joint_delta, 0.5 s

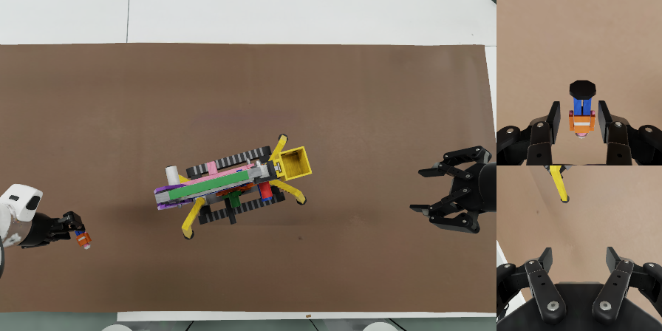R joints 9 -16 -9 -124 17 108 -67, 469 -330 262, -3 33 -94, 90 -41 -17, 71. L joints 29 -10 -22 -149 -10 129 -9, 363 480 30, -19 -10 -98, 48 -88 0, 42. Camera 462 0 748, 11 0 -99, 0 -100 0

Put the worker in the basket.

R500500500500500500500499 L500514497495503526497499
